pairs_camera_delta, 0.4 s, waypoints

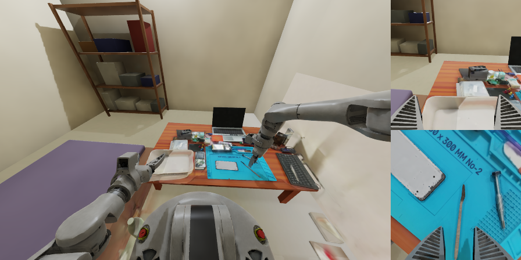R 386 227 741, 1 81 59, 78 -38 51, 45. L -221 128 548, 1 -25 97, 100 0 -1, 119. Base. Camera 689, 0 -81 -59

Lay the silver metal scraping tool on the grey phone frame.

R: position x=+10 y=+0 z=-2 rotation rx=+0.0 ry=+2.1 rz=+1.8 grip=-1 | base forward=+0 left=+0 turn_left=+0.0
